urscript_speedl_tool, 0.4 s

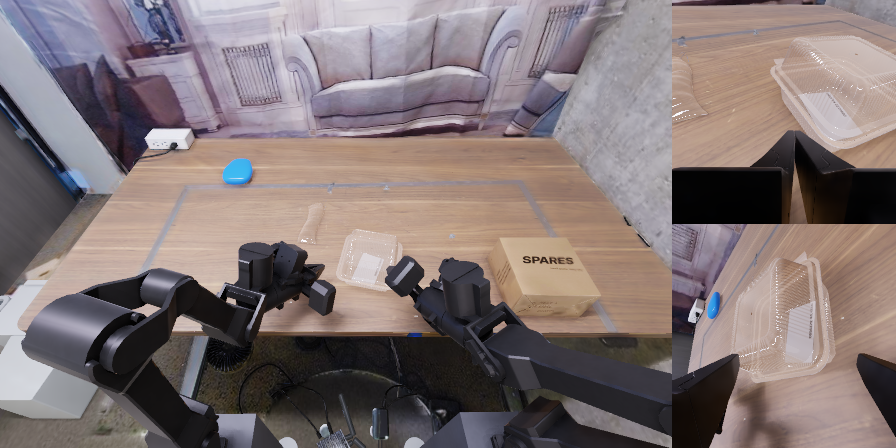R 129 545 346, -39 48 78, 63 76 -15, 82. L -41 571 399, 63 39 67, 76 -13 -64, 0. Camera 633, -1 73 68, 100 1 0

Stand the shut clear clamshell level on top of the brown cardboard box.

speedl(in_tool([-0.008, -0.001, 0.082, 0.00, 0.00, 0.00]), a=5) # right
rq_move(9) # right
speedl(in_tool([-0.040, 0.009, 0.069, 0.00, 0.00, 0.00]), a=5) # left
rq_move(255) # left
